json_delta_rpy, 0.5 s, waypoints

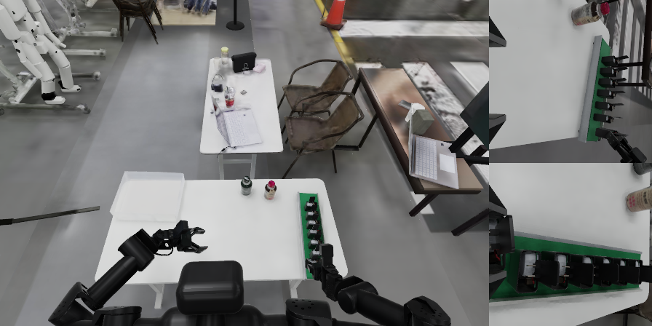R 303 -413 134, 63 2 -77, 2 -100 0, 56. L 396 74 179, 18 -84 -51, -98 -22 0, 69. Camera -62 -56 1307, 62 -4 -78, -3 -100 3

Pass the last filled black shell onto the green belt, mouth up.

{"right": {"position": {"x": -0.9, "y": -29.7, "z": -16.0}, "rotation": {"roll": 0.0, "pitch": 0.3, "yaw": -6.3}, "grip": 0.14}, "left": {"position": {"x": -0.8, "y": 12.6, "z": -0.5}, "rotation": {"roll": 0.2, "pitch": -0.2, "yaw": 3.9}, "grip": 0.66}}
